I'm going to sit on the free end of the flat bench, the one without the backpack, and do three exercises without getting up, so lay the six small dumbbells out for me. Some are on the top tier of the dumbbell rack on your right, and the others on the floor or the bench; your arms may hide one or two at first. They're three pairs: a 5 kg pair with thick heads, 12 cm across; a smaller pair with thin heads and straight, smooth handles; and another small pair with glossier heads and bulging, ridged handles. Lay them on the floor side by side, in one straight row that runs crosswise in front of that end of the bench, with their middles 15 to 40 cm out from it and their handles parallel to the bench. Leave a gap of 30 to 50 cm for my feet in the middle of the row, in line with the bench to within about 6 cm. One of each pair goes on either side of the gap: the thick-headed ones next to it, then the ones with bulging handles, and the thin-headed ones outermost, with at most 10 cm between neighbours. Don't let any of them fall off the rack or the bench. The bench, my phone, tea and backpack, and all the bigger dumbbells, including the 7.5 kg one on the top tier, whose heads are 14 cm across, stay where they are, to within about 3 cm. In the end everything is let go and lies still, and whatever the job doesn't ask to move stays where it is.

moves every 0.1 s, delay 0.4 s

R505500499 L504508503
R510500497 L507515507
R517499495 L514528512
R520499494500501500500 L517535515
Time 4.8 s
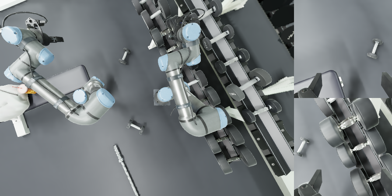C584 R549704378497588547600501504088 L344705371498589545600499507087

R526499493500503500500 L523548520498501500500
R530499492499504500500 L525554523497502500500
R537498490499507500500 L529562527496503500500
R541498489498509500500 L531565527496504500500
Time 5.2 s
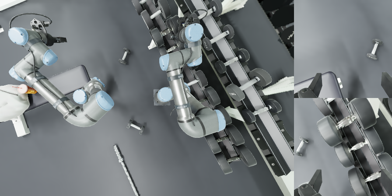C584 R555704376498588547600501503088 L348714374498589546600499507087

R545498488498512500500 L532567528495505500500
R547499487497513500500 L532567528494505500500
R549499486497516501500 L532567528494505500500
R550498486497518501500 L532567528494506500500
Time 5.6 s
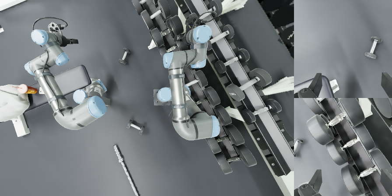C584 R565704373501589546600501497088 L357732383499590543600499504087

R550498486496520501500 L532567527493506500500
R550498486496520501500 L532567527492507500500
R549499486496520501500 L531567527492507501500
R548499486497520501500 L530567527493507501500
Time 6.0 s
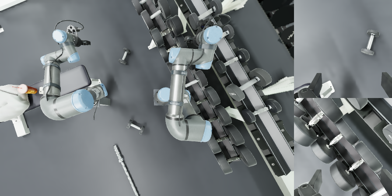C584 R585703368509591541597501476088 L370759395502593536600499497087

R547499486497521502500 L529568527492507502500
R547498486497521502500 L529568526492507502500
R549498486497521503500 L529568526492507502500
R549498486497520502500 L529568525493507501500
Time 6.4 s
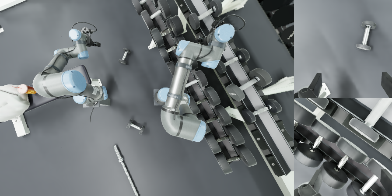C584 R603703363518593533588500452088 L381784405504597526599499488087

R551499486497519503500 L529569526493507502500
R550499486497518502500 L529569526493506502500
R549499486498516502500 L529569525494506502500
R546498486498514502500 L528569525494506502500
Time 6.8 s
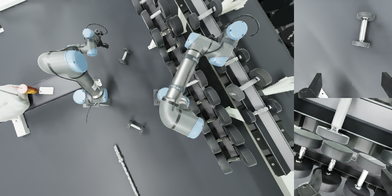C584 R619702359522594525574501433088 L390806413504599517598500480087

R542498488499511502500 L528569524495505502500
R539499489499509502500 L528570524495505502500
R533500491500506501500 L528570523496504501500
R531499492500504501500 L527570524496504501500
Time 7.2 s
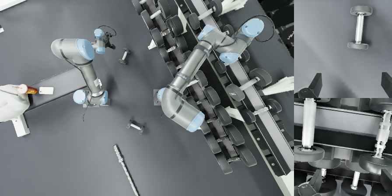C584 R639702353525596516556500417088 L402834424503600507596500471087

R525499493 L527570523497502501500
R522499494500502500500 L526570523
R516500496 L524565520
R514499497 L520560517
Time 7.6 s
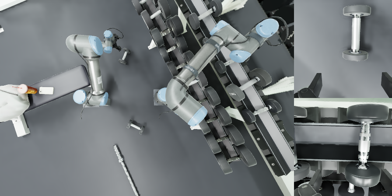C584 R651702350524596514548500412088 L411856432501600502594500466087

R508499498 L514551511
R504499499 L509546507
L504534502
L502527501
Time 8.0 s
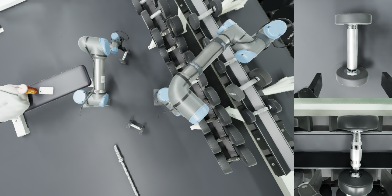C584 R659701348524596513546500411088 L421883442501600500594500465087

L500514500
L500507500
hold
hold
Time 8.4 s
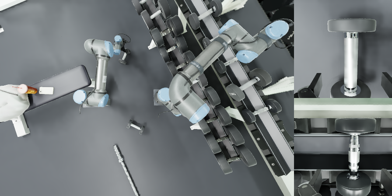C584 R660701348524596513546500411088 L423896444500600500594500465087

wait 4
R501509498 L501505497
R503517496 L502511493500501500500
R505531493499501500500 L502523492
R507537491500502500500 L502531493
R508544492 L501537498
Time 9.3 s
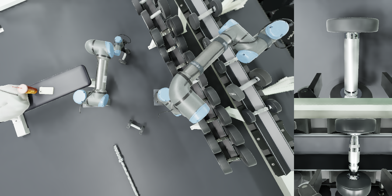C584 R660701348524596513546500411088 L423899444500600500594500465087

R509545495 L501537500
R509545500 L500533501500500500475
R510544502 L500528500500500500475
R509537503499501500476 L500520500500500500476
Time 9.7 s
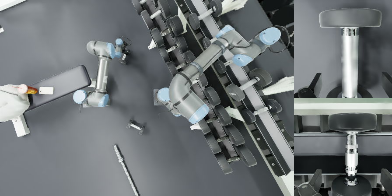C584 R663714345525596513545500411088 L423909441500600500593500464087

R507532503499501500476 L500515501500500500490
R505523502500500500477 L500507501
R503518502500500501492 L500503501
R502509501
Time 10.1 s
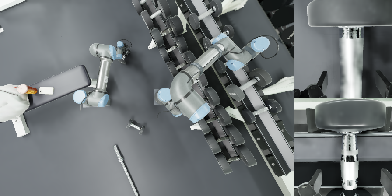C584 R666730346525596513545500411087 L423920441500600500593500464062

R500505500
hold
hold
hold
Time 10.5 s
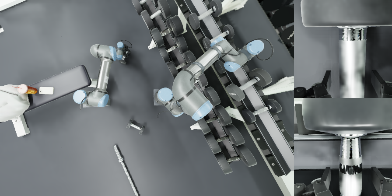C584 R668737347524596512544500410063 L424922441500600500593500464062

R500500500500500500460 L500499500500500500460
R500500500500500500460 L500499500500500500460
R500500500500500500460 L500500500500500500460
R500500500500500500460 L500499501500500500460
R500500500500500500469 L500499500500500500466
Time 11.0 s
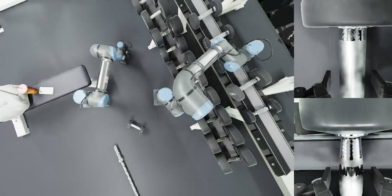C584 R668737347524596512544500410062 L424922441500600500593500464062

R500500499500500500471 L500499500500500500466
R500500499500500500471 L500499500500500500466
R500500499500500500471
hold
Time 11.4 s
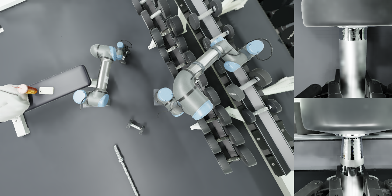C584 R668737347524596512544500410030 L423922441500600500593500464033

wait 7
R500498499 L500498500
R500497499 L500497500
R499495499 L500496500
R500492499 L500494501
R499487500 L501491502
R499481501 L501488504
R496474501 L501483506
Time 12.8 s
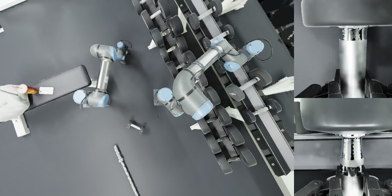C584 R668737346523596512544500410030 L423922440500600500593500464033

R493469501 L501480506
R484466501 L500475506
R477466502 L499471508
R464466504 L496469511
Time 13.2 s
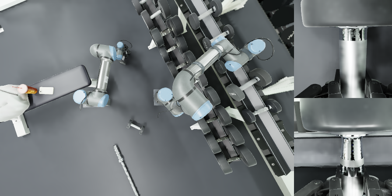C584 R667734346523597511544500410030 L423921439500600499593500464033

R458466505 L492469515
R447467506 L486469519501502501490
R443469506 L482468523502503501490
R437471508 L476467528503506502490
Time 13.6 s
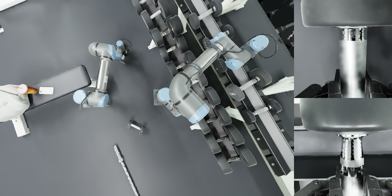C584 R660724345523597511544500410030 L423913440500600499593500464033

R436474508 L473467531503508503490
R434479509500500500490 L468470534503513505490
R434483509 L467471537505515506490
R434490511500500501490 L465475539506518506490
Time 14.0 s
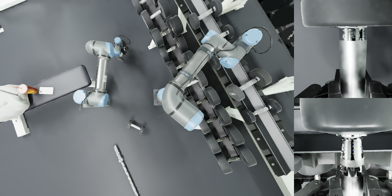C584 R638712347523597512544500410030 L417903446499600500592501461033

R434495512 L465477538507518506490
R434503514500500501490 L464483538507519506490
R434508514 L464487537507519506490
R436516514500501502490 L464492538508520506490
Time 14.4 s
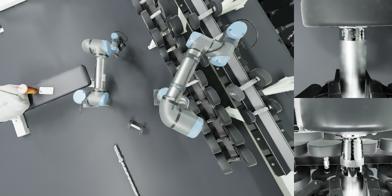C584 R616707350523597511544499410030 L406896455493600503585508447033

R438519515 L463497535508519506490
R440526515500500502490 L462500535508518505490
R441529515500500502490 L462501537508517504490
R443533514 L463506536507515503490
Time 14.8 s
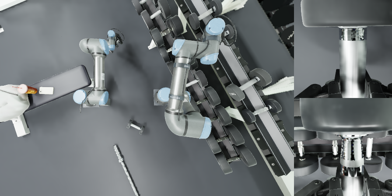C584 R592710354521597510544499410030 L393891467487598513568518429033

R443534514500501502490 L465510535506513503490
R444537512 L468516532505509502490
R445538511500500503490 L470519530504507501490
R447538508 L475521525503503500490
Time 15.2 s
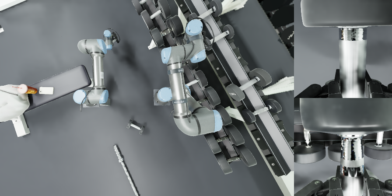C584 R570720358519598509544499410030 L379893478485596524549528417033

R449536507499500503490 L478521521
R452533504 L486522515
R455530503500501502490 L490523512
R462525500500501502490 L495522509
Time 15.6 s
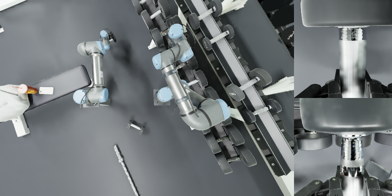C584 R549734362517598508543500410030 L368901488486594530538533414033

R466522500 L496520507
R473518500 L497516506
R476515500 L498513505
R483510500500500502490 L499508506
